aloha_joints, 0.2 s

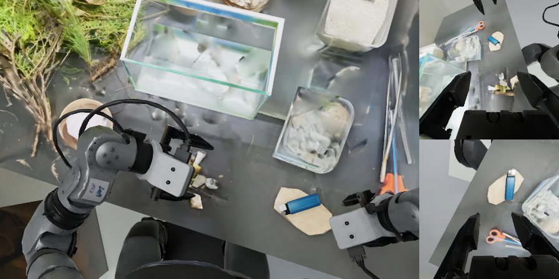R joints -57 -121 82 -20 18 -25 57, 120 -273 121, -12 19 -97, 95 32 -6, 54. L joints -34 34 -18 -32 4 32 -85, 200 -8 139, -13 -80 -59, -91 33 -25, 80. Camera 146 5 850, 15 -4 -99, 1 -100 5
[-0.586, 0.589, -0.321, -0.567, 0.072, 0.562, -1.475, 1.00, -0.991, -2.116, 1.432, -0.357, 0.316, -0.431, 0.997, 0.68]

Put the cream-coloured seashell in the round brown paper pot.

[-0.722, 0.610, -0.571, -0.538, 0.163, 0.506, -1.502, 1.00, -0.991, -2.116, 1.432, -0.357, 0.316, -0.431, 0.997, 0.69]
